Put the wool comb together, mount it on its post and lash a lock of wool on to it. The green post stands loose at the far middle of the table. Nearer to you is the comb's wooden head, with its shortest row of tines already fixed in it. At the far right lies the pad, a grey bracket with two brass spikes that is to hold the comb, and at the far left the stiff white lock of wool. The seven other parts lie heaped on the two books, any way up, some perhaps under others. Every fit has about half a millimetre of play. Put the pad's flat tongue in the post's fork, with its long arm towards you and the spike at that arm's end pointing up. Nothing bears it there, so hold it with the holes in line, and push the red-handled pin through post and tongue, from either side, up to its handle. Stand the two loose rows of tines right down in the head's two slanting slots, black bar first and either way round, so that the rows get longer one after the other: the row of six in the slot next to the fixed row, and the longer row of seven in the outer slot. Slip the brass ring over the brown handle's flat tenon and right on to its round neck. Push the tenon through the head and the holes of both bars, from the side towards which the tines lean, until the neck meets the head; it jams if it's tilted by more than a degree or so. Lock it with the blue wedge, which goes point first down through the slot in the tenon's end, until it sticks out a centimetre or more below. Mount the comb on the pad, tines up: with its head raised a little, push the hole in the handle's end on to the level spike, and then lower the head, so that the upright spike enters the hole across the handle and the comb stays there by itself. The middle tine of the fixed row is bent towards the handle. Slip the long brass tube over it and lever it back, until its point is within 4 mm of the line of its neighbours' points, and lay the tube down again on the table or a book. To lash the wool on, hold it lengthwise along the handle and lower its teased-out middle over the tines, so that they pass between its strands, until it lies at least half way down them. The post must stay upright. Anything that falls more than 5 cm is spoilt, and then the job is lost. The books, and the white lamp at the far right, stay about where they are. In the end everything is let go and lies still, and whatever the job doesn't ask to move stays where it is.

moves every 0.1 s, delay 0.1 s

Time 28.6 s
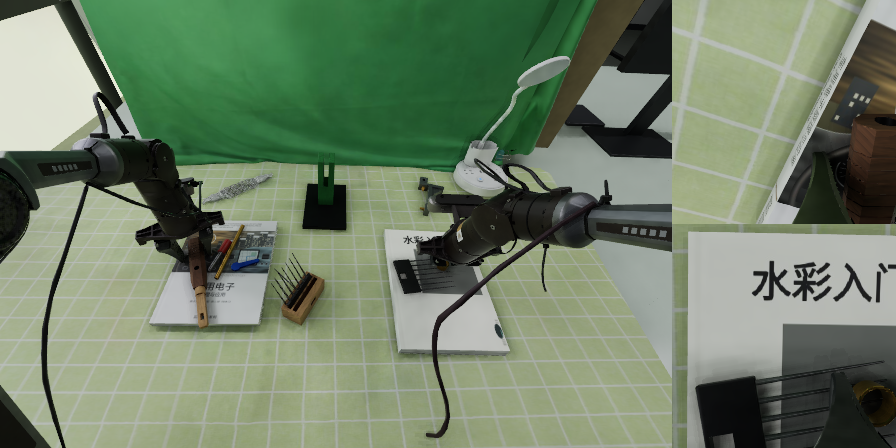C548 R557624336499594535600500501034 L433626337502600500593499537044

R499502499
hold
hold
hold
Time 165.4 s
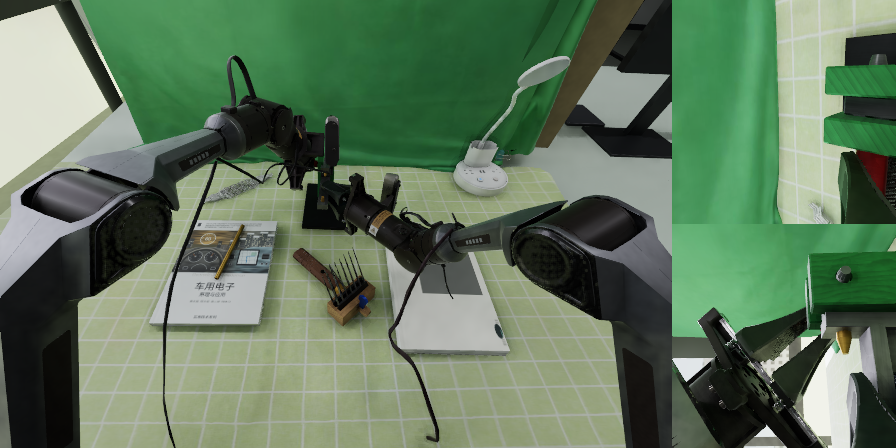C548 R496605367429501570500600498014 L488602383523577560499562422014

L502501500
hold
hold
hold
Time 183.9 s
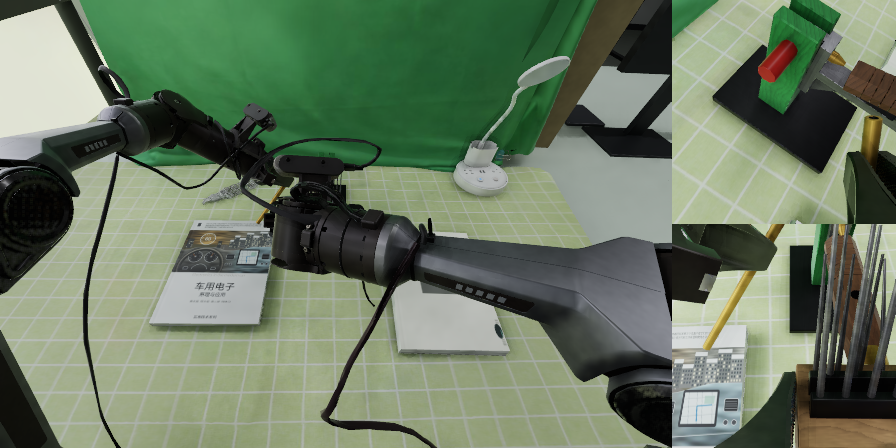C548 R495595335501569572600500498086 L479596363567568528553482417008

R503495501 L501497500
R503495501
R503496501
R503496501
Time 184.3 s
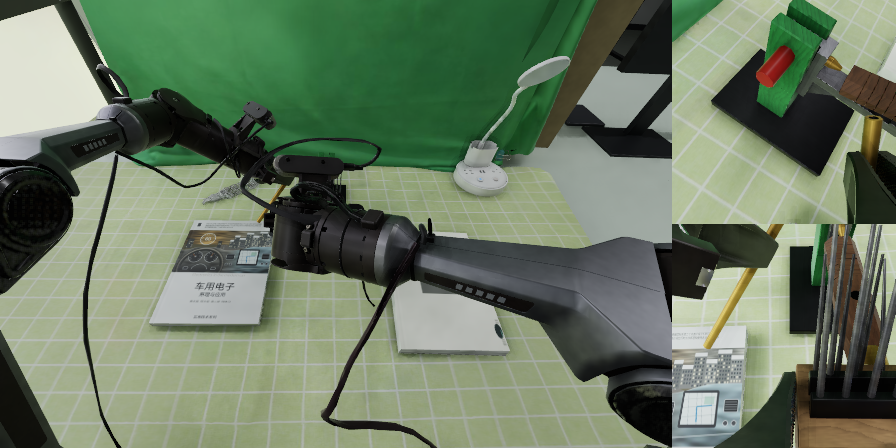C548 R495595336501569573600500498086 L479596363568568528553482417008

R503496501
R502497501
R501497500
R501497500
R501497500
R501498500
hold
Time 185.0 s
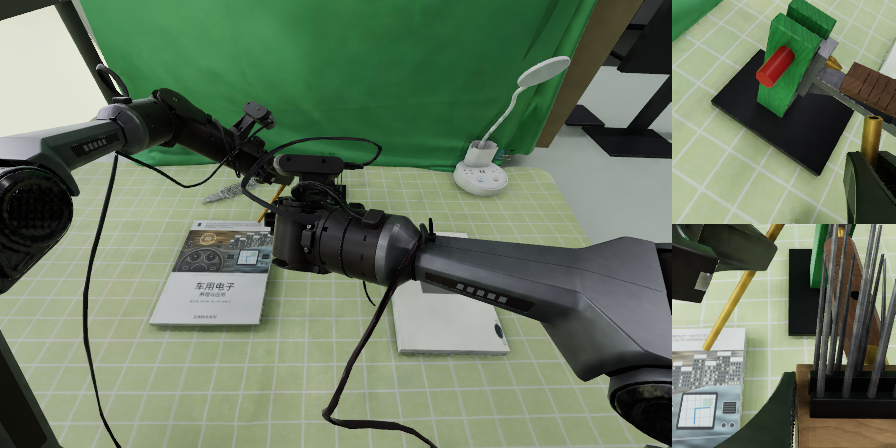C548 R495594336501568573600500498086 L479596363568568528553482417008

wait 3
R500500501
R500500502
R500501503
R500501503
R499501502
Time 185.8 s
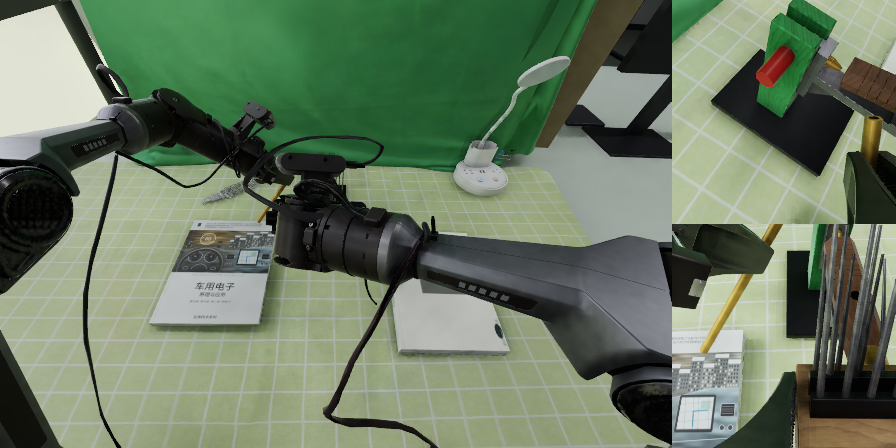C548 R496594336502568573600500498086 L479596363568568528553482417008

R498501501
R498501501
R497501501
R497501501
R498501500
R498500500
hold
R499501501500501500490
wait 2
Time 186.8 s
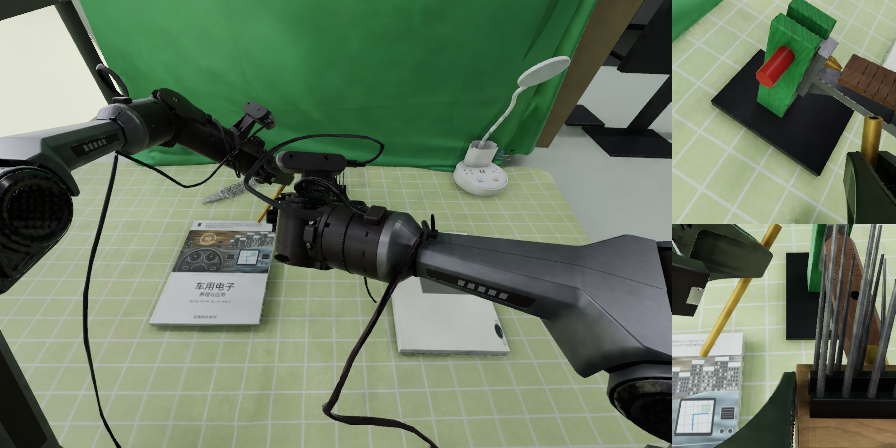C548 R495594337502568573600500498086 L479596363568568528553482417008

hold
R500500501
R500500502
R500500502500501501490
R500500503
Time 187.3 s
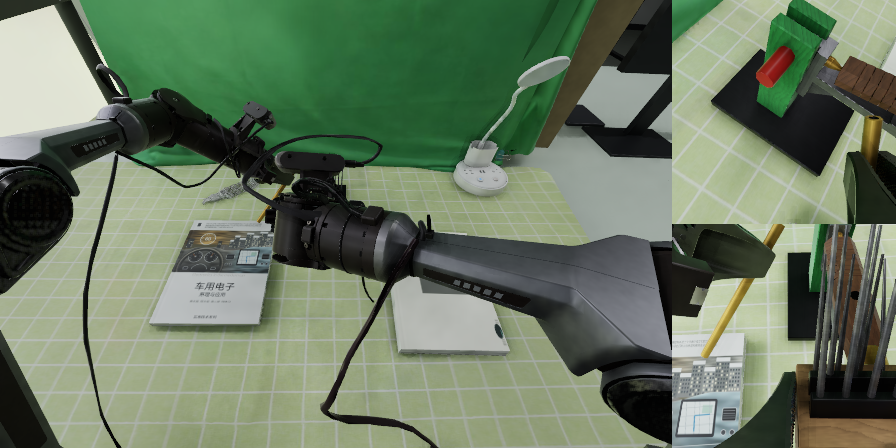C548 R495594337502568573600500497086 L479596363568568528553482417008

R501500503
R500500504
R500501505500501501490
R500501506
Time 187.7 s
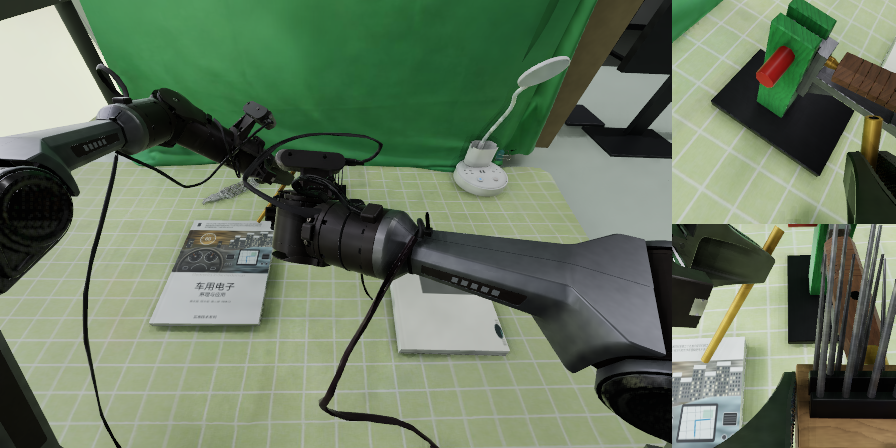C548 R495594338502568573600501497086 L479596363568568528553482417008

R500501504
R500500503
hold
hold
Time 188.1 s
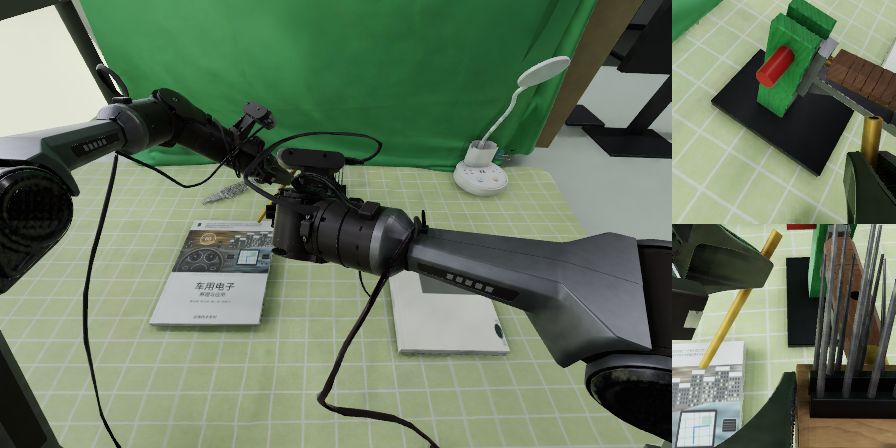C548 R495594339502568573600501496086 L479596363568568528553482417008

hold
hold
R502501501502499500490
R503503501503498499490
R503506500505498499490
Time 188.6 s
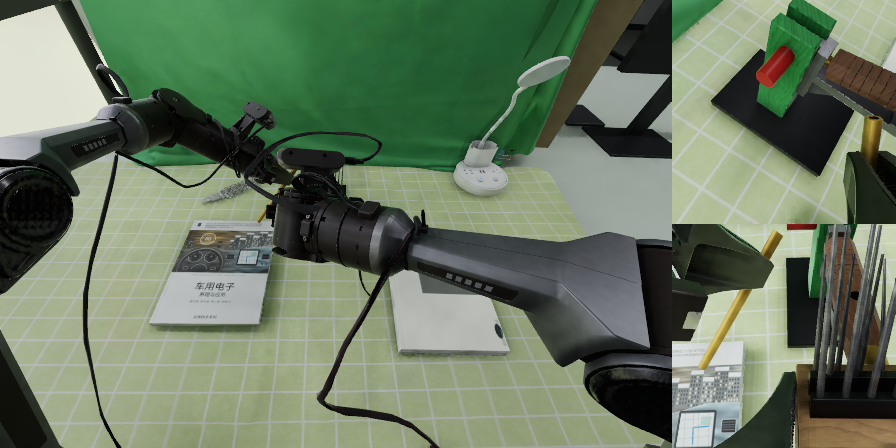C548 R495595340502568574600500497086 L479596363568568528553482417008

R503507498507499499490
R501509497509500500490
R500509497509500500490
R500509497509500501490
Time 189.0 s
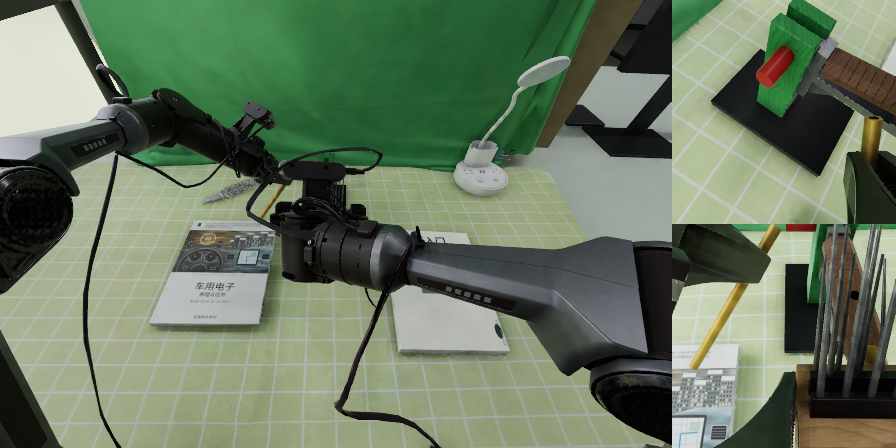C548 R496598340502561579600499498086 L479596363568568528553482417008

R499509497508500500490
R500506498506500500490
R500506498506500500490
R500507498507500499490
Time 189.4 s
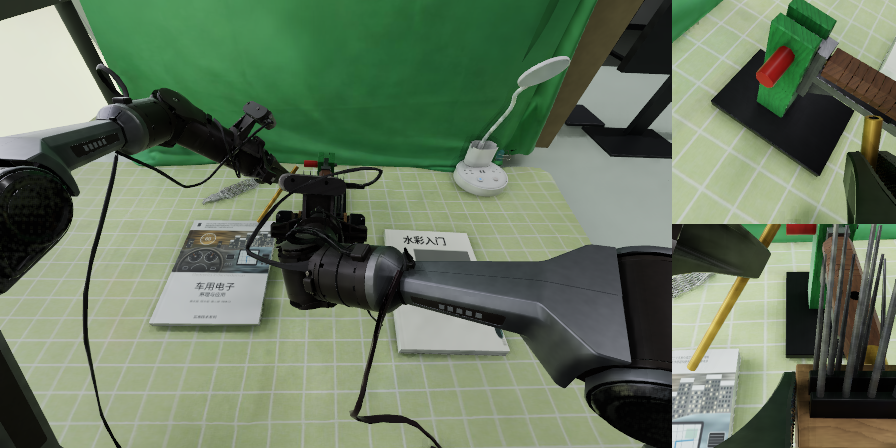C548 R496600339502556583600500498086 L479596363568568528553482417008

R500507498507500499490
R501506498506500499490
R501503498504500499490
R502502498503500498490
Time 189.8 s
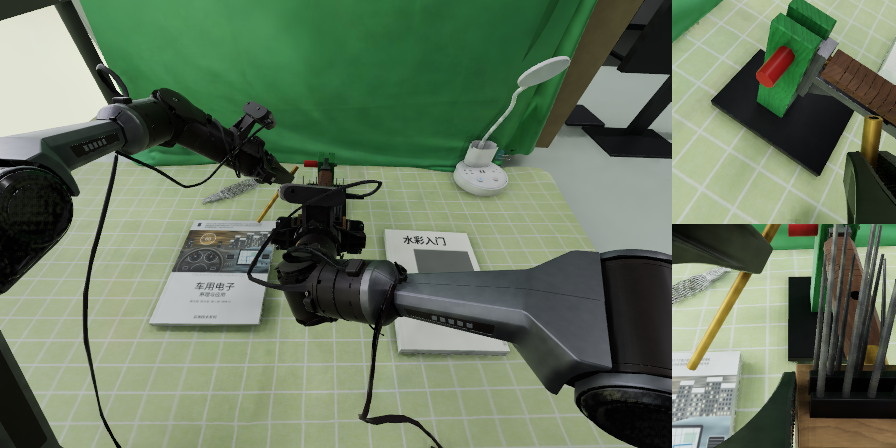C548 R495602339501551586600502498086 L479596363568568528553482417008

R502501498
R502501498
R502500499
R502500499
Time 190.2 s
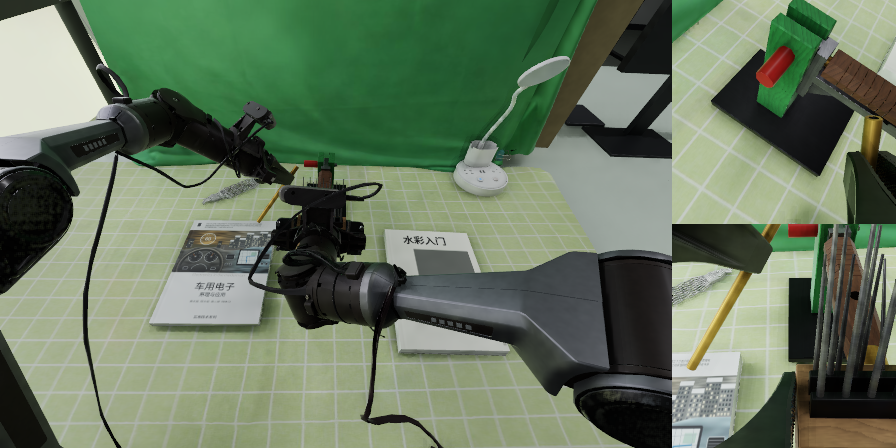C548 R496602339501550586600501498086 L479596363568568528553482417008

R502500499
hold
R502500500
hold
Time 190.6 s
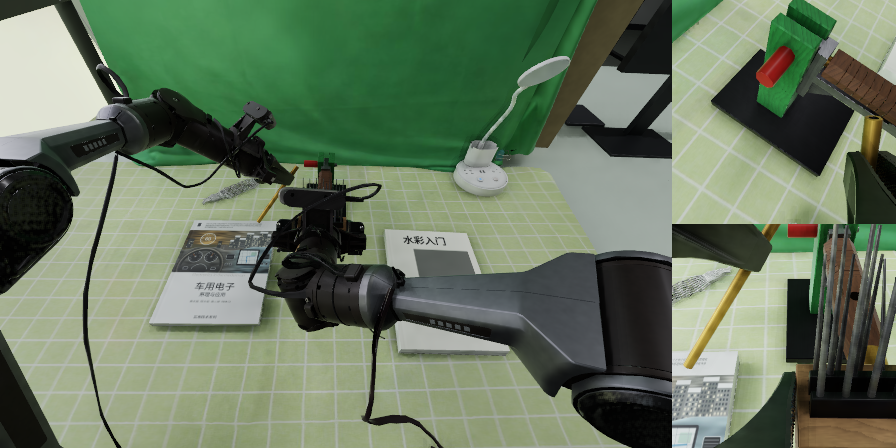C548 R496602339501550587600500499086 L479596363568568528553482417008

hold
hold
R502500500500501500515
R501500500500501500515
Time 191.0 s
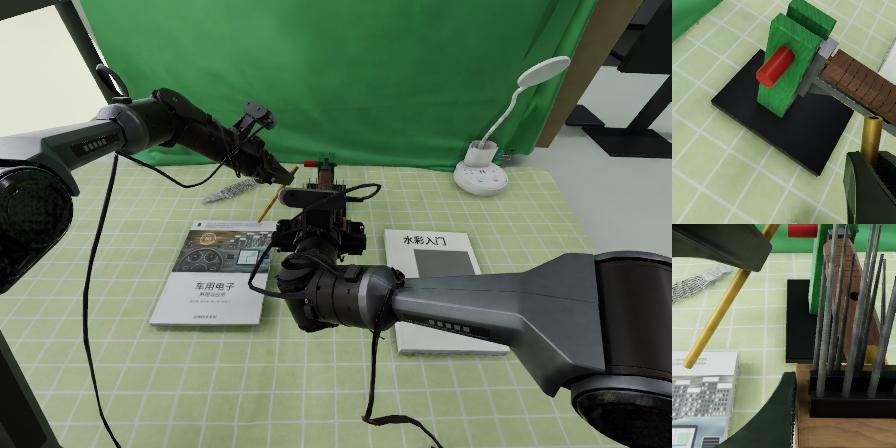C548 R496602339501549587600499499087 L479596363568568528553482417008

R501500500500501500513
R499502499
R497503498498499502500
R497503498
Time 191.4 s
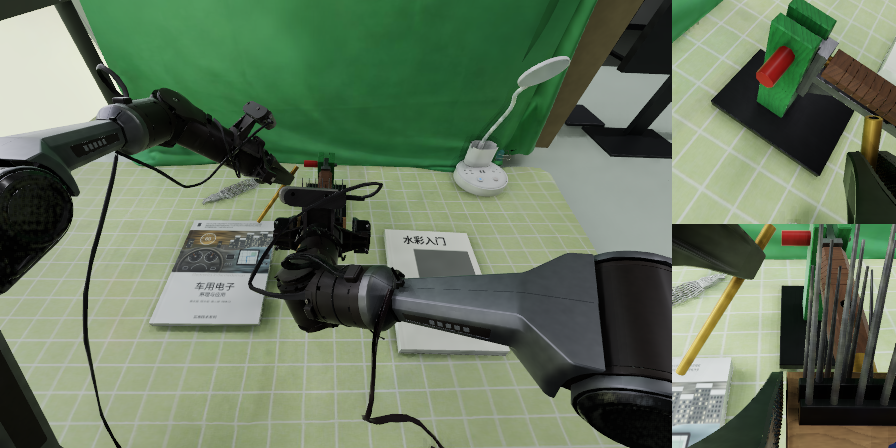C548 R497601340503548588600498498099 L479596363568568528553482417008

R497503498
R498503498
R499503499
R500502499
hold
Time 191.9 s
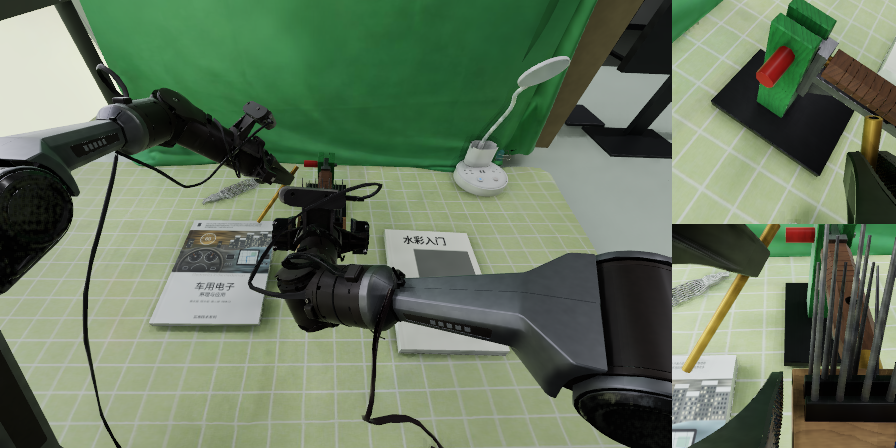C548 R496601339502549587600500498099 L479596363568568528553482417008

hold
hold
hold
hold
hold
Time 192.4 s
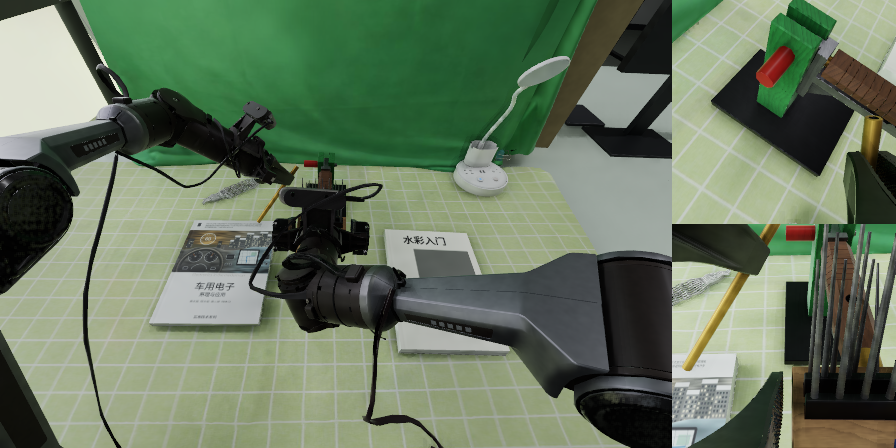C548 R496602339502549587600500498099 L479596363568568528553482417008

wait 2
R500498497
R499496493
R499491483
R500486475
R501477476500500502500
R502470481500500504500
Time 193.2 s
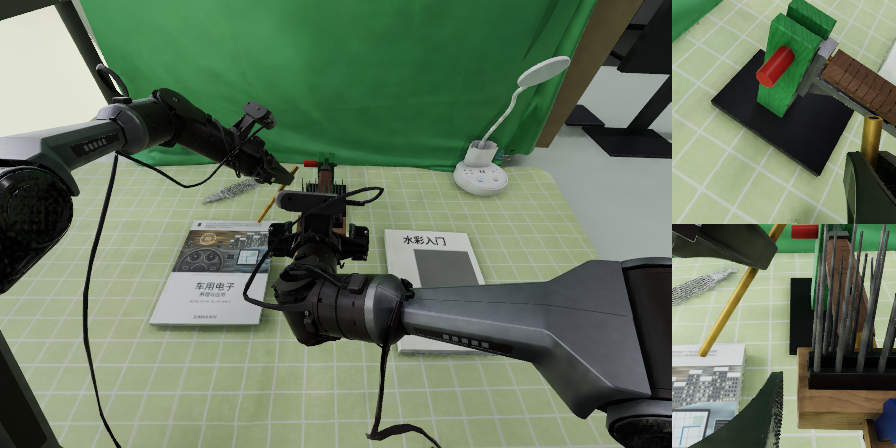C548 R495598332499550587600502500099 L479596363568568528553482417008

R503462495501498507500
R504459505503497508500
R504458512503496510500
R502472510502497506500
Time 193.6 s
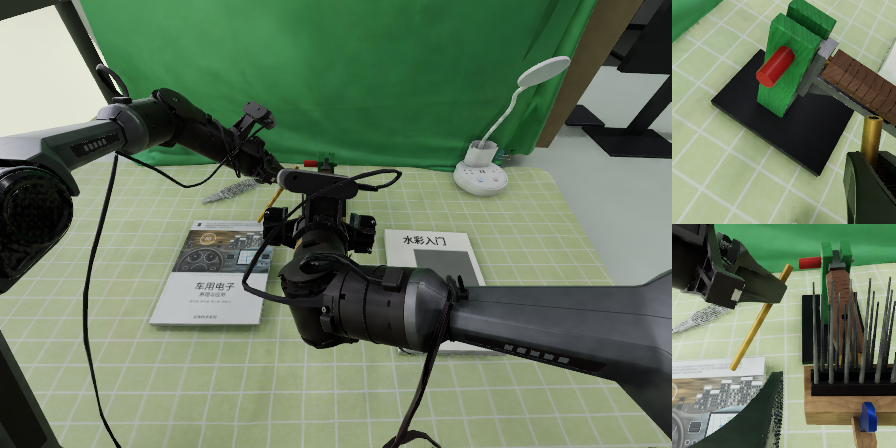C548 R495585331492548588599513502099 L479596363568568528553482417008

R501471510503496506500
R499466511504496507500
R498457513505495510500
R499464511504496508500
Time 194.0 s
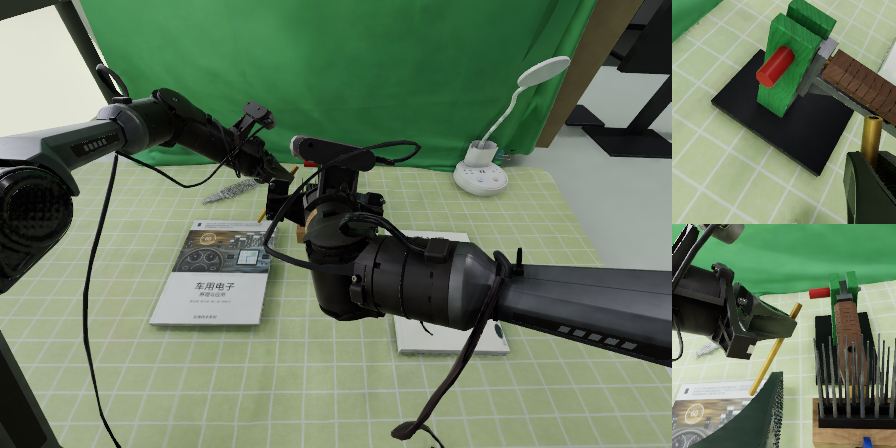C548 R495575334484544588597522506099 L479596363568568528553482417008

R499463510505495508500
R499461510506495508500
R499454511507494509500
R498462509506495507500
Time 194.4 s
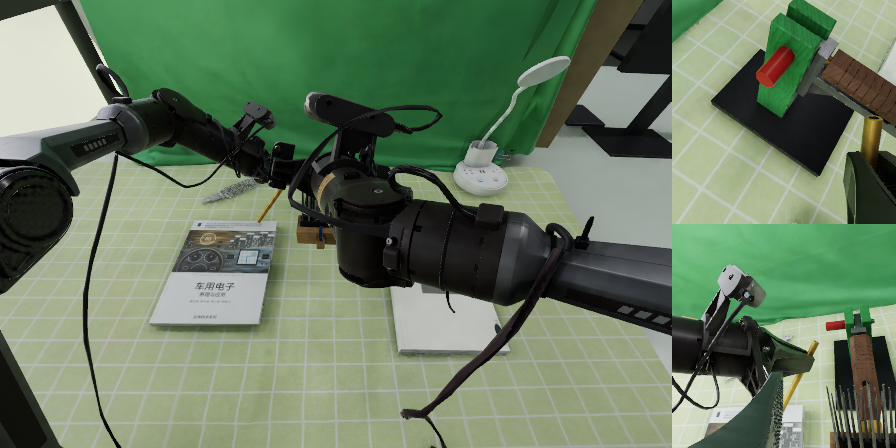C548 R496564337476538589594532511099 L479596363568568528553482417008

R503462510507494505500 L501498501500499500493
R507461512507492505500 L502495501500497500493
R507464512507492504500 L502494501
R514477511507488501500 L508482505500492499493
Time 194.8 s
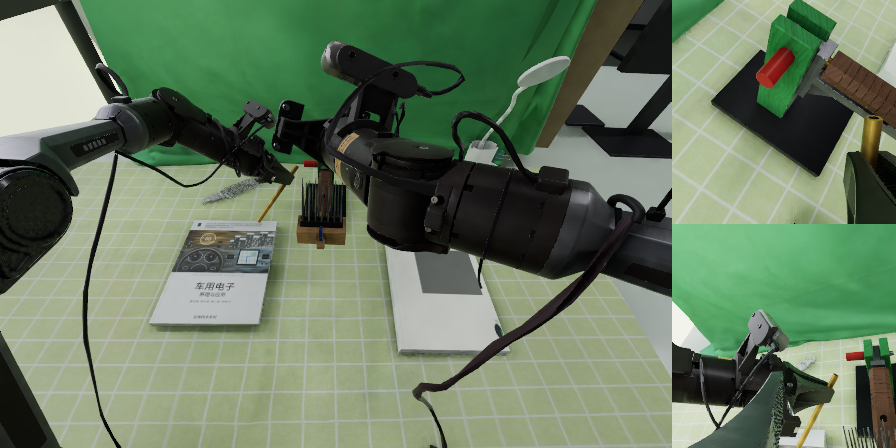C548 R498552340468531589591537520099 L479595363568568528553481418008

R520491510506483497500 L512471508499487498493
R516499507504486496500 L510475508500488499493
R515502506505484495500 L512472511500485498493
R515505505506482496500 L514471513500481498493
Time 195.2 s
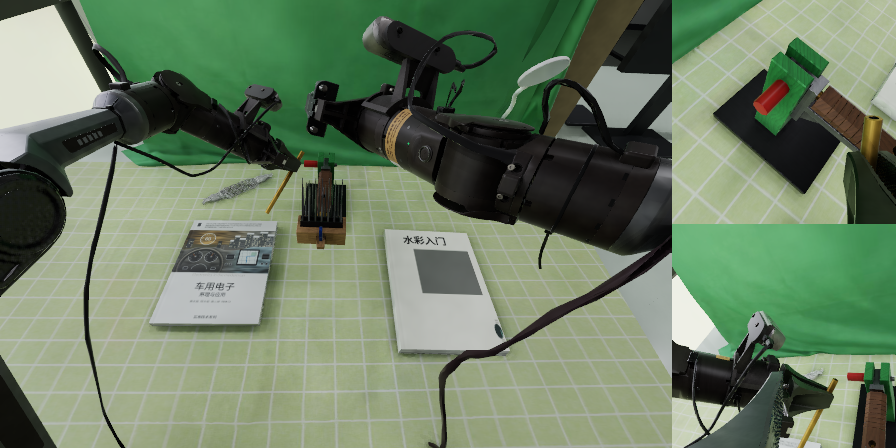C548 R504551343455528585587535534099 L483587364565567535562479425008

R515505507507479496500 L516468516499477497493
R514503510509478497500 L517466516499476496493
R511498513511477498500 L516468516500477496493
R510494515513477500500 L515470516500478496493
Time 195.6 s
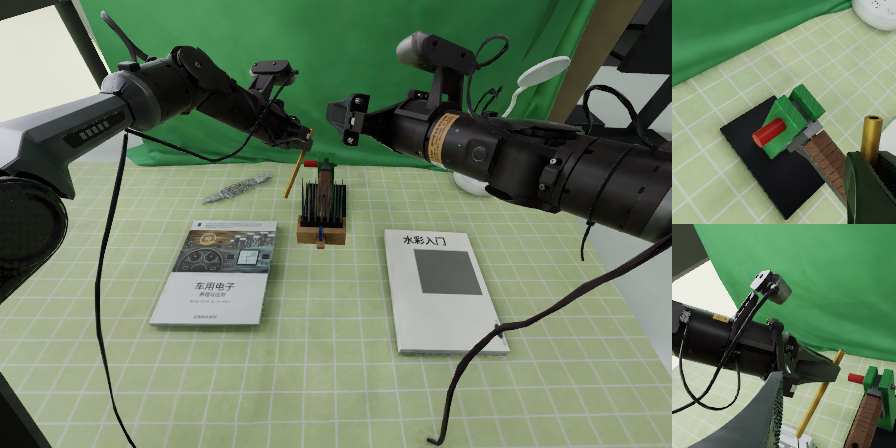C548 R510552347438523575578529556099 L490577369557566549578475442008

R510504517510480501500 L514473516500479496493
R511515519507482501500 L513476516500479496493
R509527515501487500500 L511486514500482497493
R507535510497490500500 L510496512500485498493
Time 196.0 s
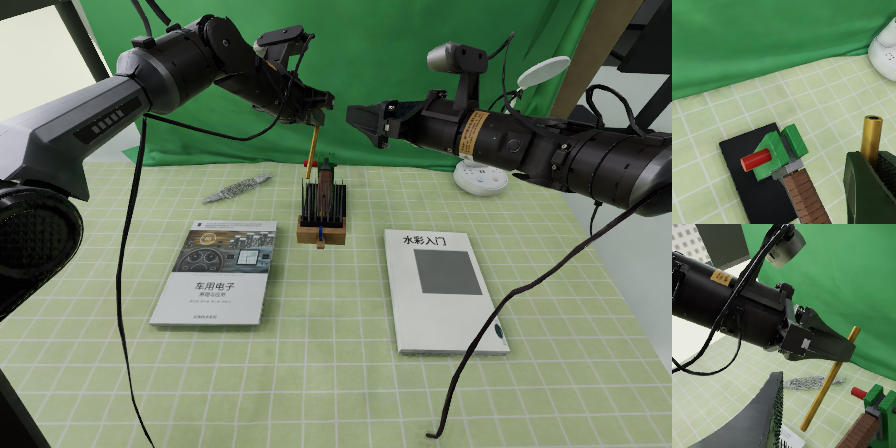C548 R514556352424517563565527571099 L494567372548564560587471461008

R505540506495493499500 L508501511500487499493
R503531503496495498500 L506502509501491499493
R504534503495496498500 L503503505501494500493
R505537503494496499500 L502505502502497500493
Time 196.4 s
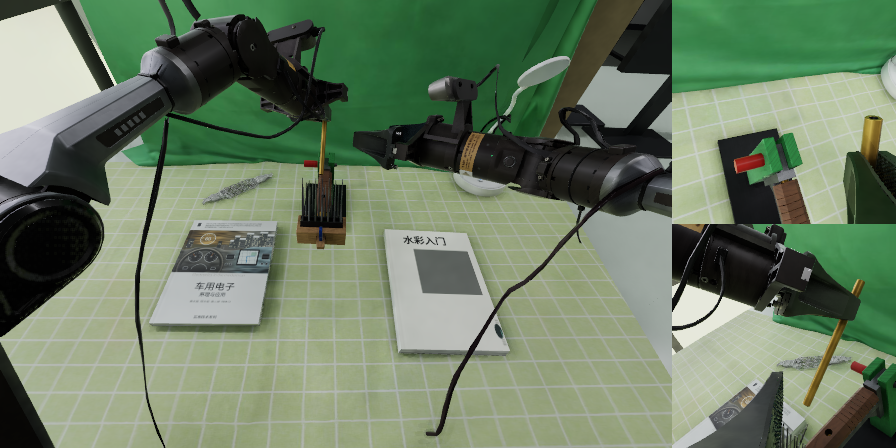C548 R516566353421521557561531573099 L496567374542565563591469471008

R507544503492496499500 L502507500502498500493
R505535503494497499500 L502506499
R506535503494497500500 L501502499
R506537503494497500500 L501499499503499500493
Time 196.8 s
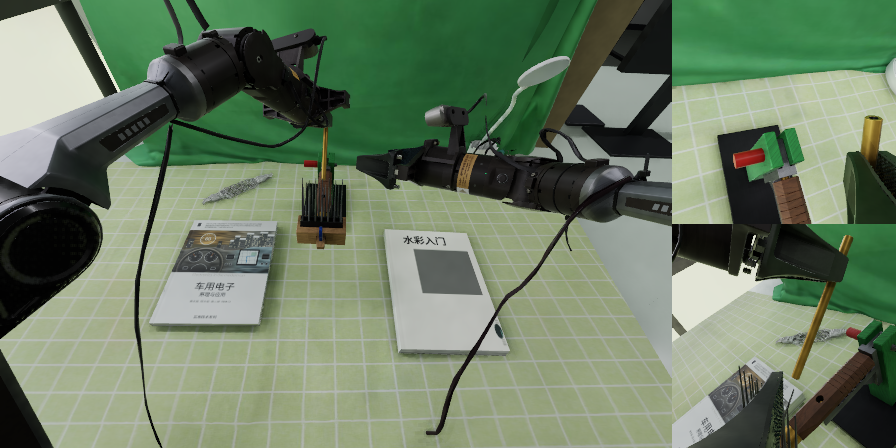C548 R518578354419526553559537572099 L497570373541565563591469473008

R508544503492496501500 L500499499503499500493
R506534502494497501500 L501500500
R506530502495497501500 L500499502
R506528502496497501500 L500499502
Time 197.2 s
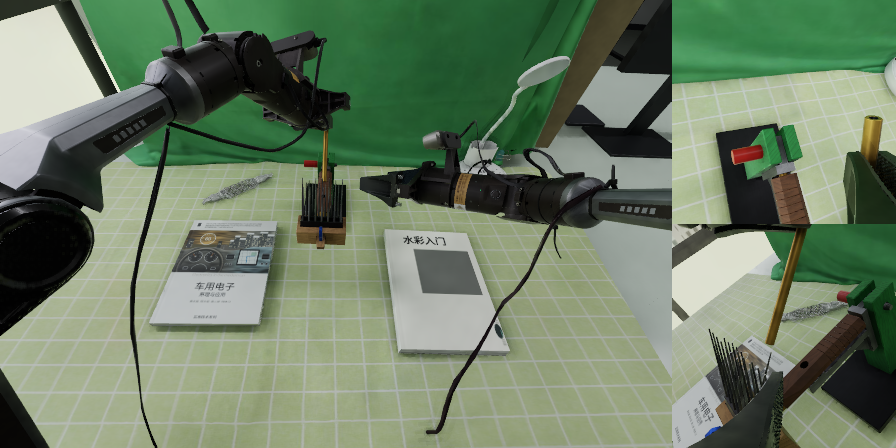C548 R520590354418530548557543570099 L497571372541565564591469473008

R506528502495498502500 L500499502
R506526502496498502500 L500498502
R504521501497498502500 L500498502
R504516501498498501500
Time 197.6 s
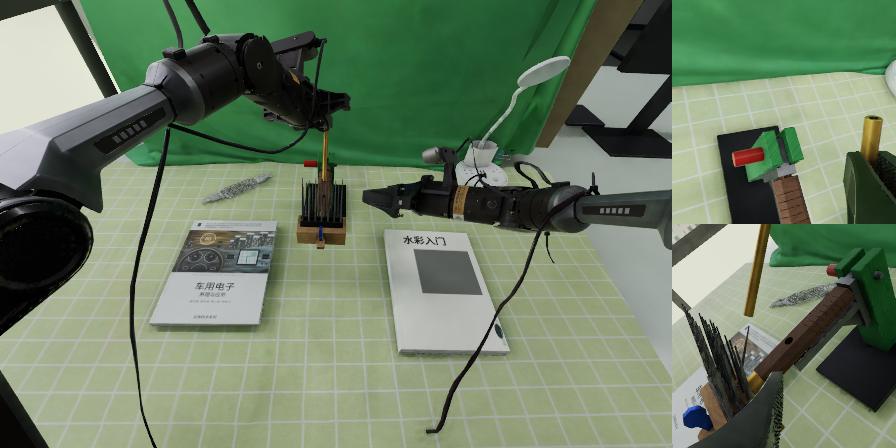C548 R522598355416531545555548569099 L497570372541564565591469473008

R503513501498499501500
R503512502
R503512501499499501500
R503511502499499502500
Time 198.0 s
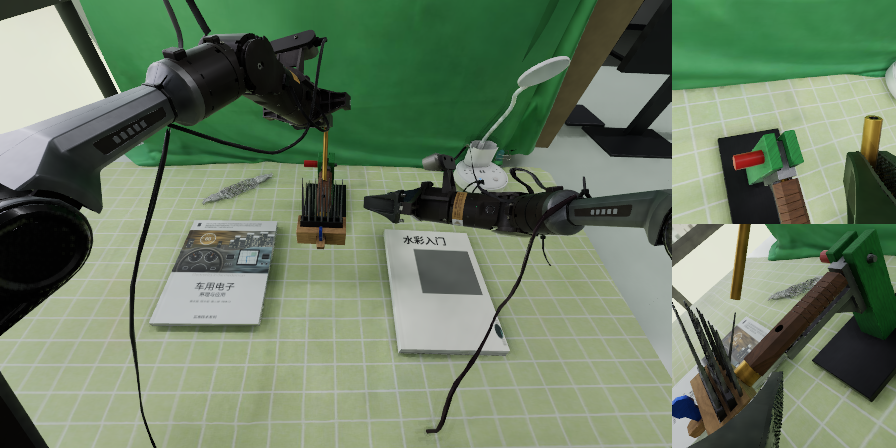C548 R522601355416532544554550568099 L497570373541564565591470473008

R504511502498499502500
R503508501
R502504502
R501502501
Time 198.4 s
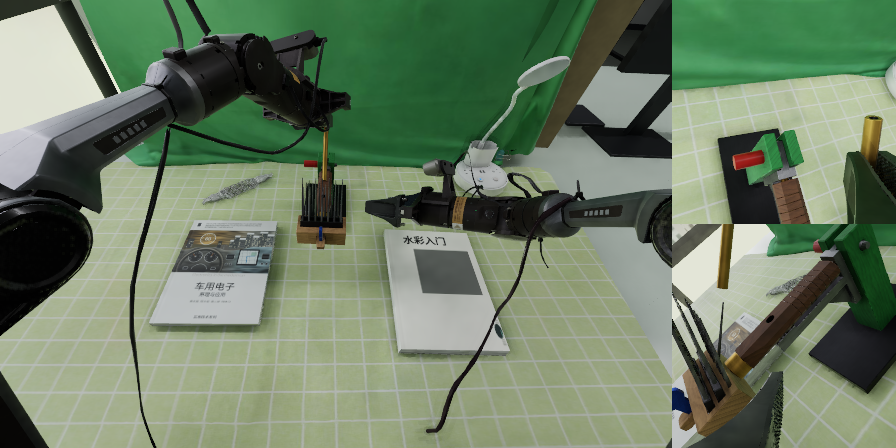C548 R523603355416532543554552567099 L497570373541564565591470473008

R500502501
R500502501
R501502501
hold
hold
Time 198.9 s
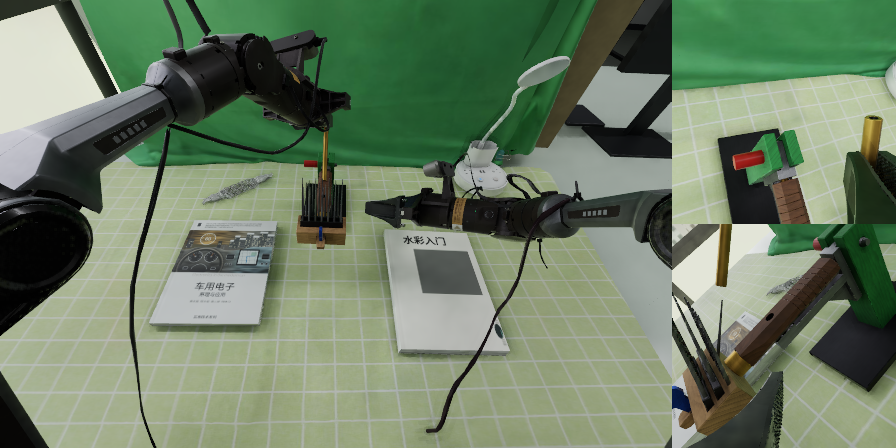C548 R523604355415532543553553567099 L497570373541564565591470473008

hold
hold
hold
hold
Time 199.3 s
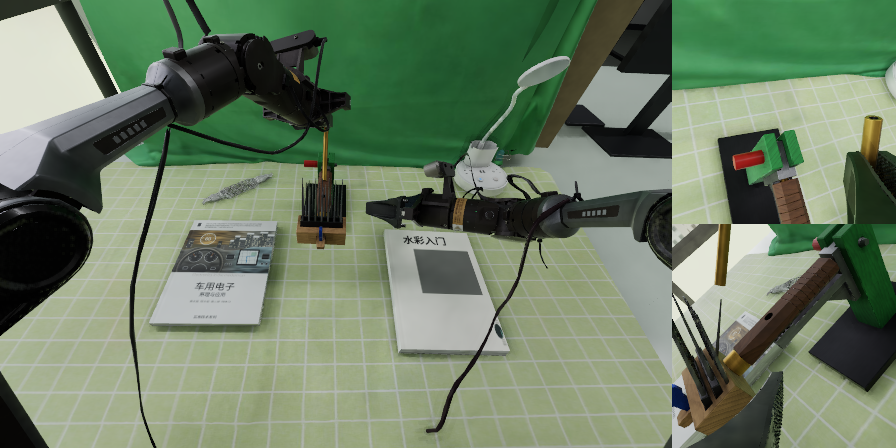C548 R523604355415531543553552567099 L497570373541564565591470473008

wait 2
L500502499
L500504499499500501493
L500506498
L500506497498501501493
L500506498
L500503498
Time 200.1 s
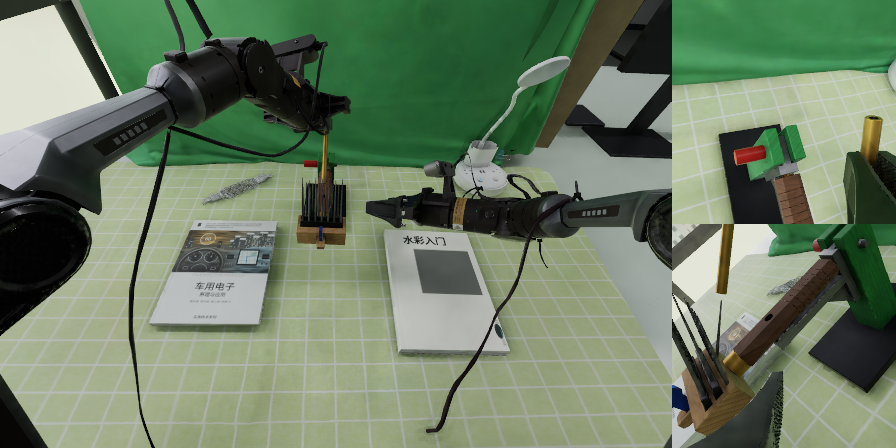C548 R523604355415531543553552567099 L497571372540565565591470473008

L500503499
L500503499
L500503499
L500503499
L500502499
L500502499
L500502499
